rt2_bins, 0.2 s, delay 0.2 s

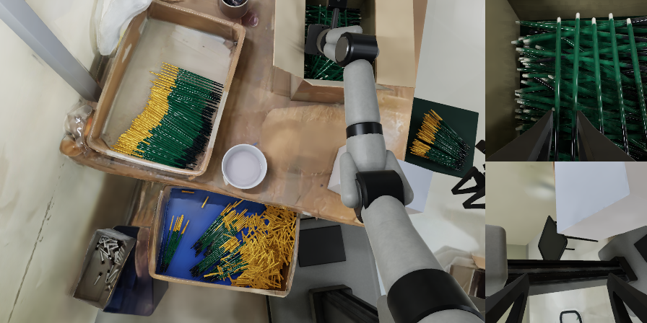R 213 -182 113, -26 85 -45, 48 -29 -83, 69. L 660 82 105, 53 -14 -83, -24 -97 1, 21. Camera 242 398 940, 15 -8 -98, -14 -99 6

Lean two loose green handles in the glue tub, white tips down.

0 128 128 128 128 128 128 57 129 129 130 129 128 129 255
